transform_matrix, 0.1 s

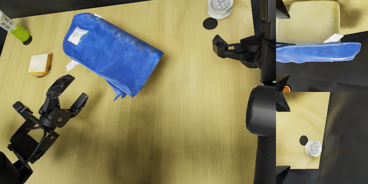R 476 -331 214, 77 21 -60, 25 -97 -2, 108. L 350 130 185, 87 -43 -23, 20 -10 97, 108. Camera 147 -209 712, 29 26 -92, 8 -96 -25
right matrix: 0.583 0.255 0.771 0.476 0.138 -0.967 0.215 -0.331 0.800 -0.019 -0.599 0.214; gripper: 0.108
left matrix: 0.445 0.201 0.873 0.350 0.896 -0.100 -0.433 0.130 0.000 0.974 -0.225 0.185; gripper: 0.108

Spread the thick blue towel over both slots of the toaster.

left matrix: 0.442 0.191 0.877 0.343 0.897 -0.096 -0.431 0.134 0.002 0.977 -0.214 0.194
